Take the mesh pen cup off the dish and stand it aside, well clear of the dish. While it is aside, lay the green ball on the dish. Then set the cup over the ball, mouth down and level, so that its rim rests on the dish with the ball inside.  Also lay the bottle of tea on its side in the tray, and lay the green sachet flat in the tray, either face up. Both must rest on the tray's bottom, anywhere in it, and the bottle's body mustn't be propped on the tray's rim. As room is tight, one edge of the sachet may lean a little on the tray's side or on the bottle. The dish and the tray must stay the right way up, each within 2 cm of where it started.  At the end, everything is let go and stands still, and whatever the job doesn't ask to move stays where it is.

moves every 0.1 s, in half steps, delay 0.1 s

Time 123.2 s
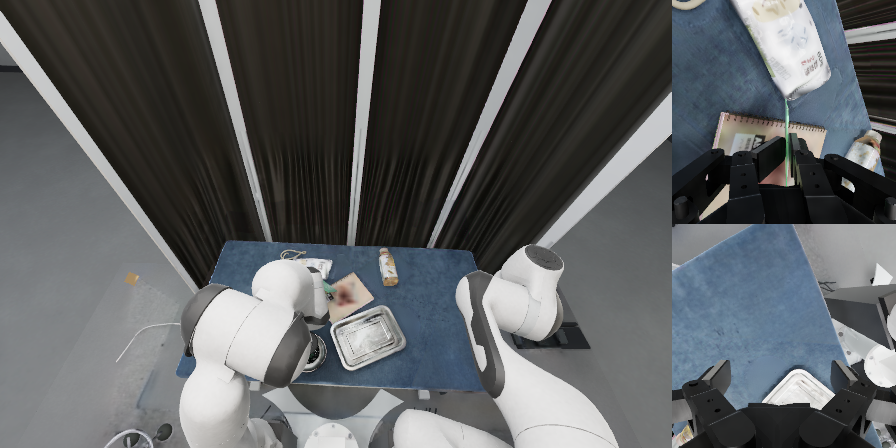C550 R604705335501600502453502412085e557624224 L487760393539578549548437561007e464624298

hold
hold
L498502502
L500502504
L500502502
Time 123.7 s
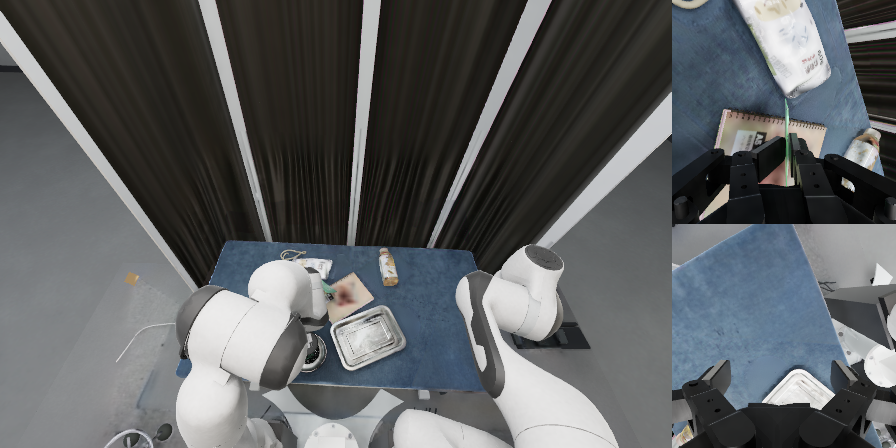C550 R604705335501600502453502412085e557624224 L486759392539578549548437561007e463623297

L500502502
L500504502
L500504502
L500504502
L500504502
L500504502
L502504502
L502504502
L502504502
L500502504
L500502504
L502500504
L502500504
L502498504
L502498504
L518498493502502498493
L531498483502506498493
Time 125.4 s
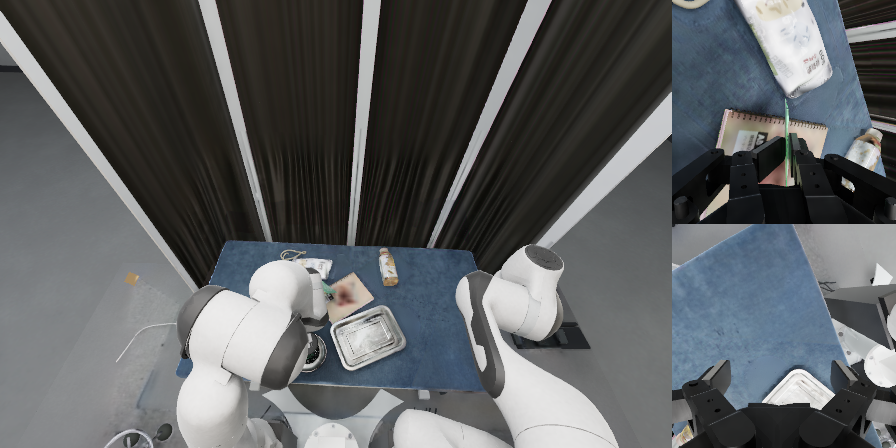C550 R604705335501600502453502412085e557624224 L487760392539578549548437561007e464624297

L552500464504510496493
L568500449506516496493
L569500441506518496493
L571498433504518496493
L573494429506518494493
